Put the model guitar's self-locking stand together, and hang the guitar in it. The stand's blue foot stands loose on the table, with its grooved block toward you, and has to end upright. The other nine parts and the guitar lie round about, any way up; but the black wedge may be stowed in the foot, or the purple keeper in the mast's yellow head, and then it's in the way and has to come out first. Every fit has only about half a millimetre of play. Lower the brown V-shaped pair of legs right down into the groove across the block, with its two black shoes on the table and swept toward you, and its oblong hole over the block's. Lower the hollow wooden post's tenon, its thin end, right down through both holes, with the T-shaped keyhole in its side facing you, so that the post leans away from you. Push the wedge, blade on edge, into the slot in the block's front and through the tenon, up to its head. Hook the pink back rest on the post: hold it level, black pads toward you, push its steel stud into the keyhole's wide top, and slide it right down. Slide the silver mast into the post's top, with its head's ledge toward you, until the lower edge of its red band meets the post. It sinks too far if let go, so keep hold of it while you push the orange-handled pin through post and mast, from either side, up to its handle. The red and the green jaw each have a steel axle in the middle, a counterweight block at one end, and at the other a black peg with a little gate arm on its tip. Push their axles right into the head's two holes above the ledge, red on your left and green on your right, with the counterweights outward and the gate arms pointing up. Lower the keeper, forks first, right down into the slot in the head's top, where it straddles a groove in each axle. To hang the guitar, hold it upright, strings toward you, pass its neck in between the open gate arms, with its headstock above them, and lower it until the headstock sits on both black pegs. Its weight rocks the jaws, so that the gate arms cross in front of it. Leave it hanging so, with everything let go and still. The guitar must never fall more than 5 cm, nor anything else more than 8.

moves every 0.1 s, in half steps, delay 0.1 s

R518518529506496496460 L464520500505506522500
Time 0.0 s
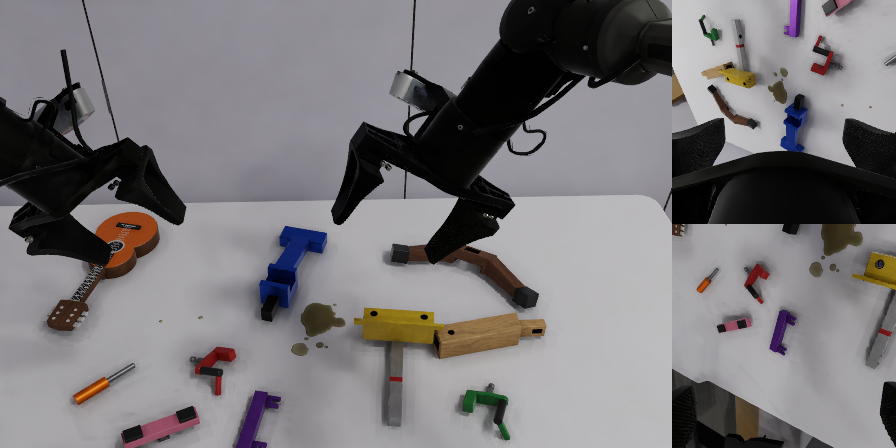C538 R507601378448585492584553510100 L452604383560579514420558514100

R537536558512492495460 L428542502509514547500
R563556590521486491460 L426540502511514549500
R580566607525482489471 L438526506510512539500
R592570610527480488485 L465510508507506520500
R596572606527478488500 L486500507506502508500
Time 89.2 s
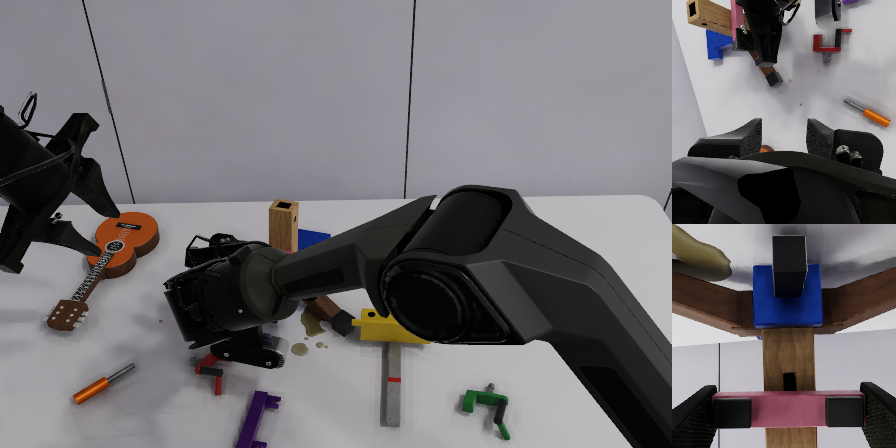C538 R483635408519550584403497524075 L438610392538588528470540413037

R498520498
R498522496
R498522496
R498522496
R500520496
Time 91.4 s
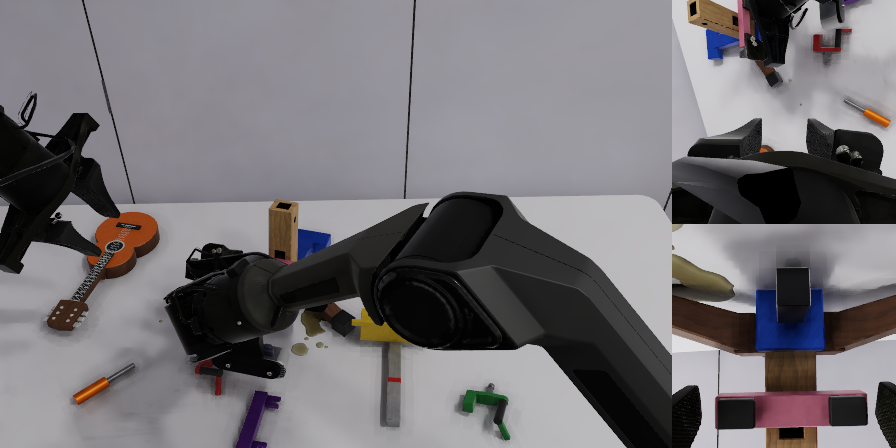C538 R483637405519550584403499522095 L438610392538588528470540413037

R528372470501488484460
R557358491501488480467
R578360505499490478487
R608416502490512495500
R630468498481534513500
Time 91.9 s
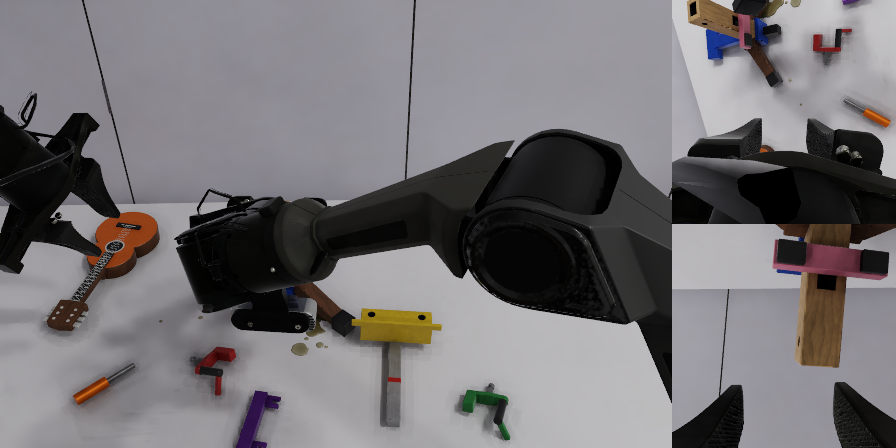C538 R490613402516548586401507514048 L438610392538588528470540413037

R643520482474558533500
R648548471471574544500
R641556454475586551500
R634554444477590551500
R620550431479592549500
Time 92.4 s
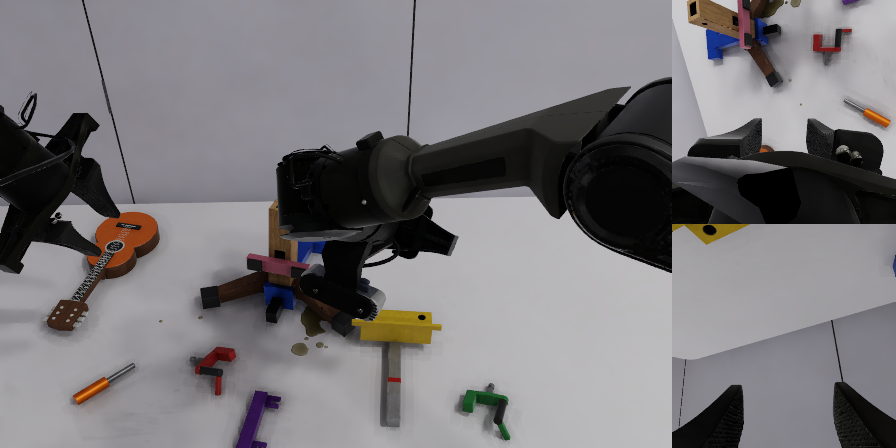C538 R518617398536567565417491555048 L438610392538588528470540413037

R609546422479594547500
R593540415481596543500
R582536409484598541500
R566530404484598539500
R556526401484598537500
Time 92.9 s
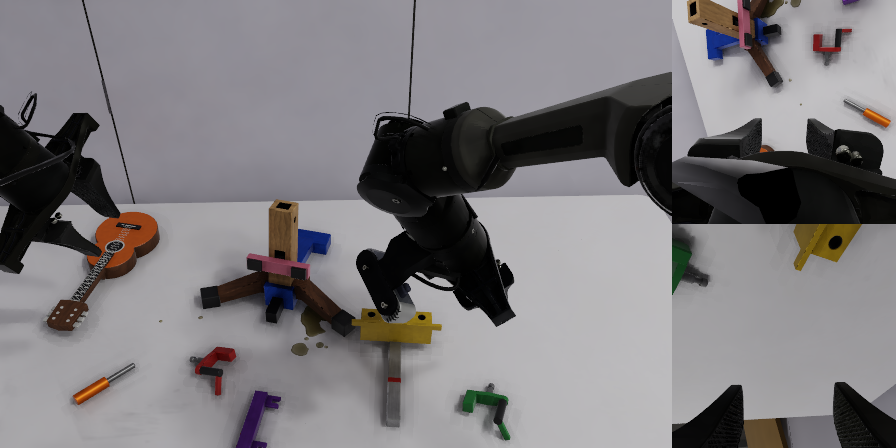C538 R538627382544586528473483595048 L438610392538588528470540413037

R540520402484600533500
R528516401484600531500
R514510405484602531500
R506504406484602529500
R493498411482602527500
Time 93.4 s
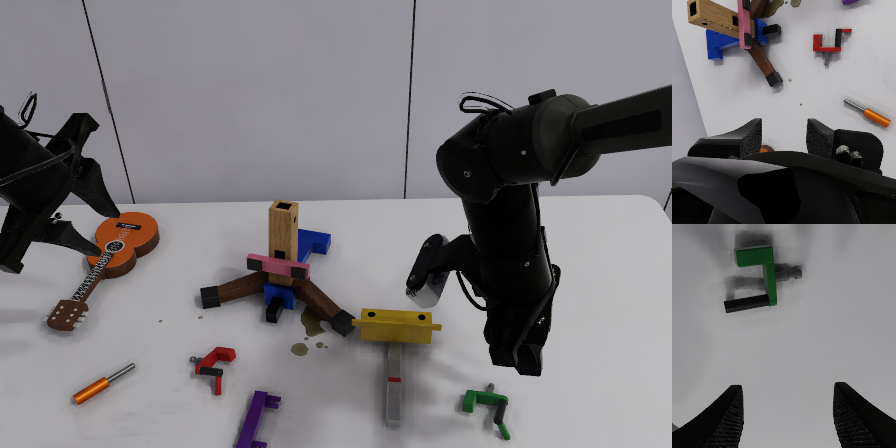C538 R546630363527595489550496586048 L438610392538588528470540413037

R483494417480602527500
R472488424478602525500
R466484432477600525500
R459478441475600525500
R455474449475600525500
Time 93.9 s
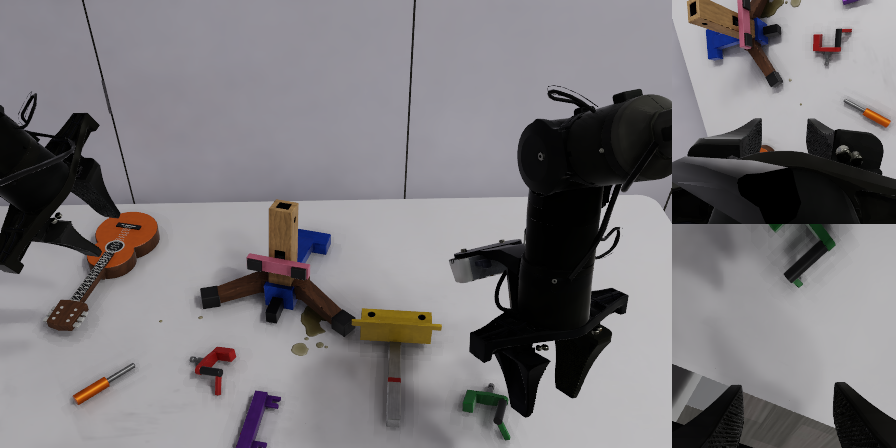C538 R542629350499595468591514538048 L438610392538588528470540413037

R450470465473600524500
R447468479471598524500
R445476517469598522500
R443486551467598522500
R449502585467598520500
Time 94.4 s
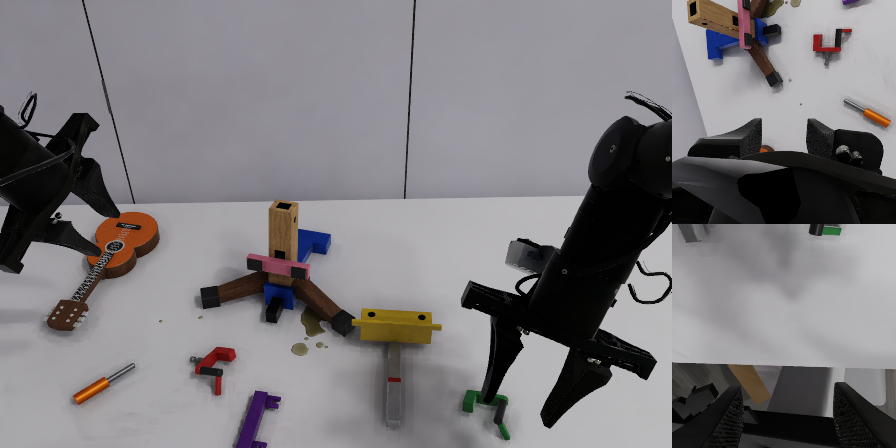C538 R534624348461585465591528468048 L438610392538588528470540413037

R455514610465600518500
R468522626465600516500
R480524633465600518500
R496528634463598518500
R506532635463596518500
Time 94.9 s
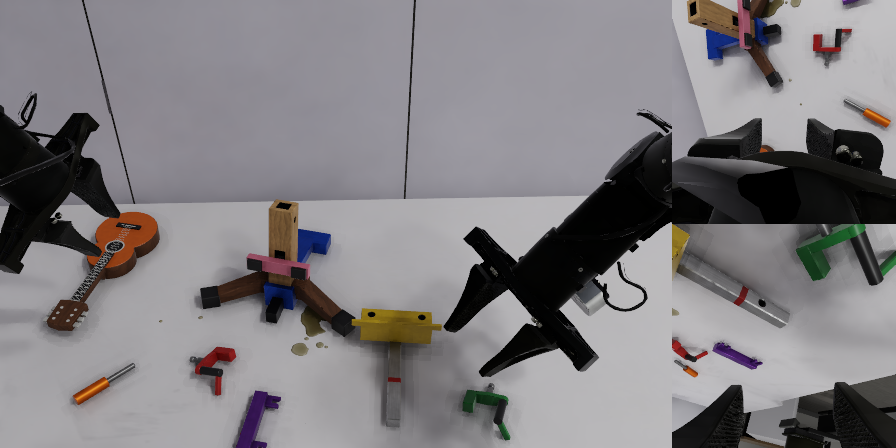C538 R528629370434573482544518412048 L438610392538588528470540413037

R509538621465586516500
R508542607469574516500
R498532570479550511500
R492520542490528507500
R491506521498512504500
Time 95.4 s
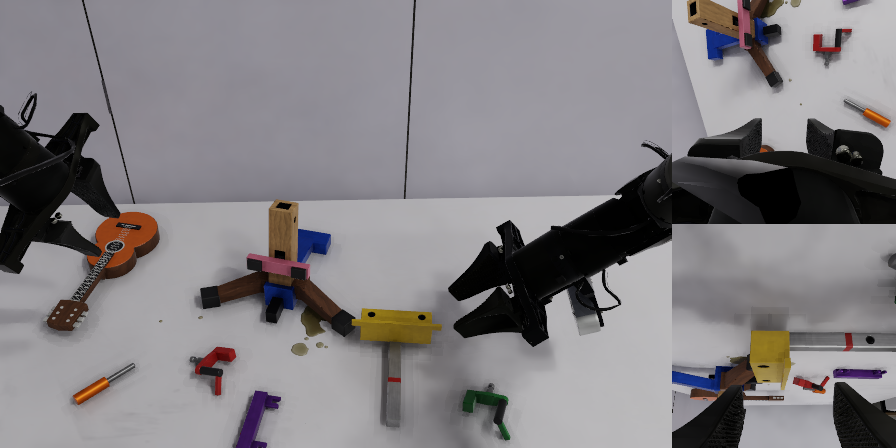C538 R530638389424565503495499400048 L438610392538588528470540413037

R491500514500506504500
R493498510
R494498508
R494498508
R494498508
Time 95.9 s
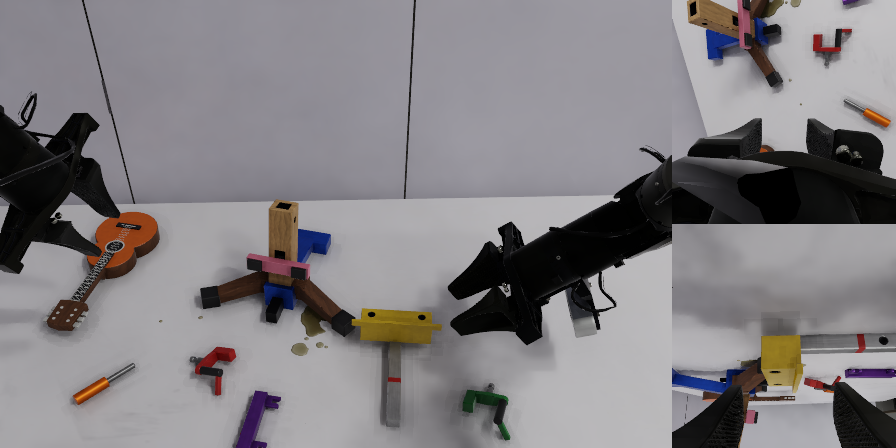C538 R530638390424565505492498400048 L438610392538588528470540413037

R496498506
R498498504
hold
hold
hold
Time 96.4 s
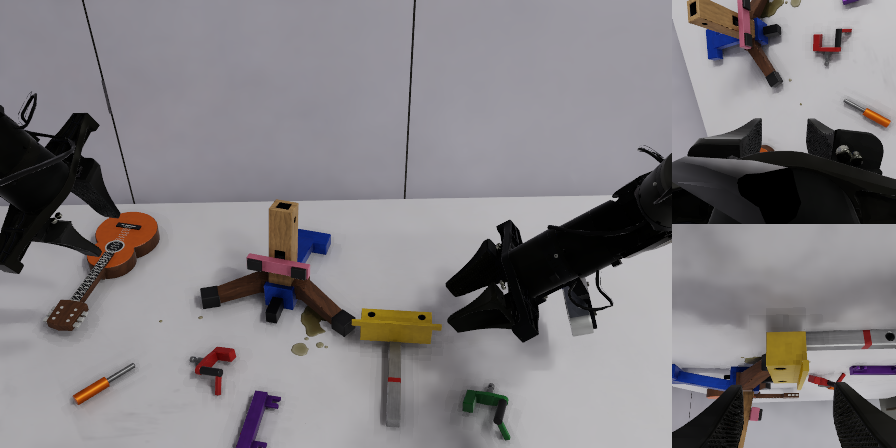C538 R530638391423564506491498400048 L438610392538588528470540413037

hold
R488508501
R476516503502498498500
R470522504
R470524504
R472524504
R474524504
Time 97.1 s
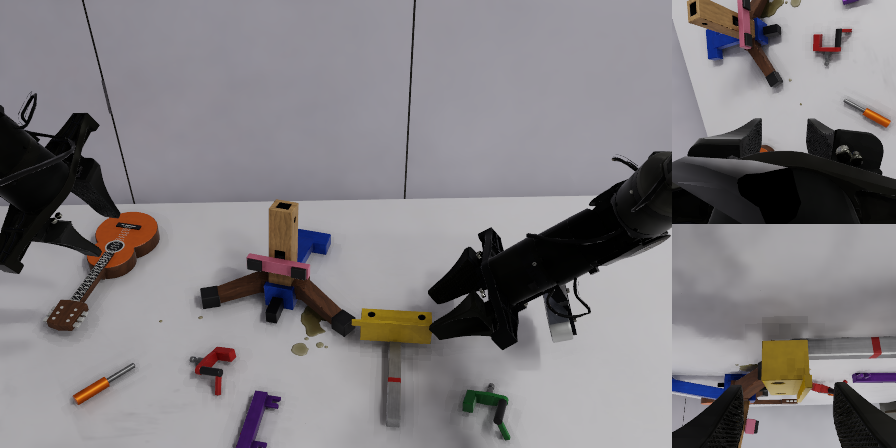C538 R524642392424565505492498400048 L438610392538588528470540413037

R474522504
R478518505
R482514503
R486512503
R488512503
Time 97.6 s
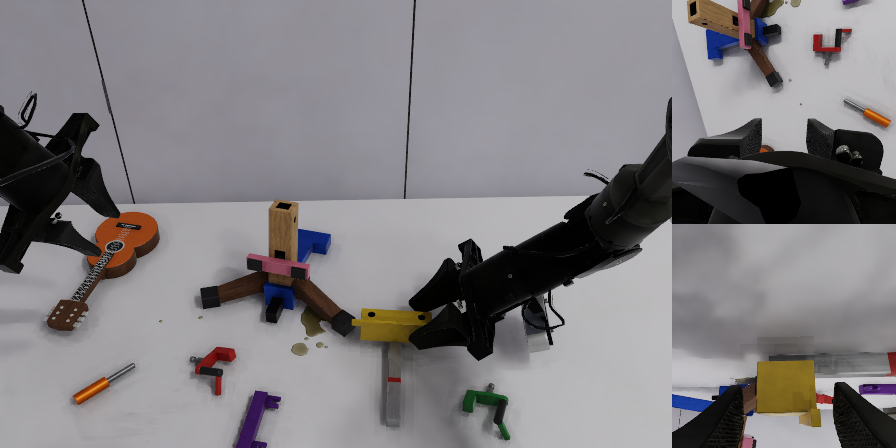C538 R519646392424565505491498400048 L438610392538588528470540413037

R488512503
R486510503
R488508501
R492506502
R496504502
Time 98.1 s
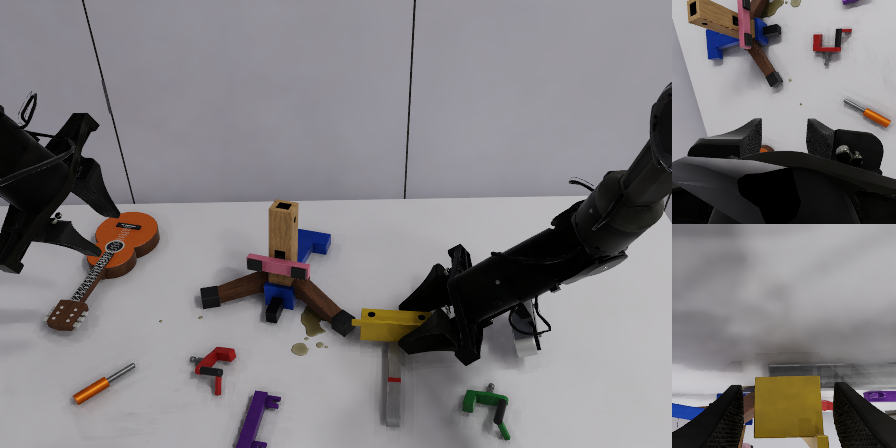C538 R517648392424565505491498400048 L438610392538588528470540413037

hold
hold
hold
hold
hold
hold
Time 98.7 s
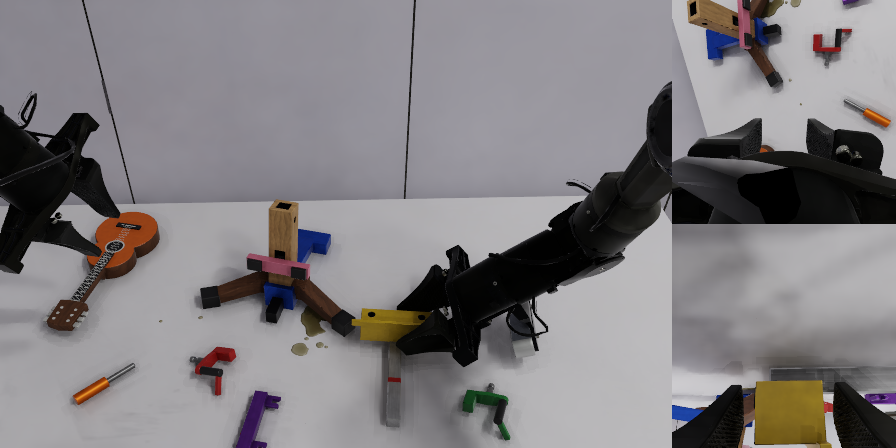C538 R517649393424565506491499400048 L438610392538588528470540413037

hold
R500500500500500502460
R500500500500500502460
R500500500500500500468
R498498498498500500474
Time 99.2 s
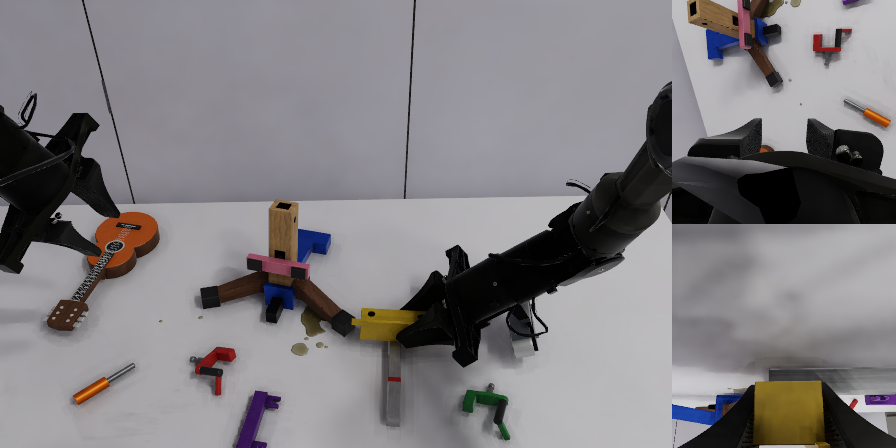C538 R517649393424565506492499400027 L438610392538588528470540413037

R500498498498500500474
R500500500498500500474
hold
hold
hold
hold
